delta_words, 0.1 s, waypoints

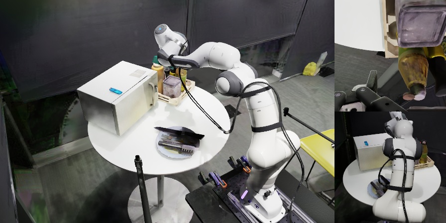R 51 742 1379, 23 86 45, -85 -4 53, 89. Camera 1031, 0 63 78, 100 0 0

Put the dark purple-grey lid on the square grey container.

R right 3 up 5 near 3 tipnear 1 close 1
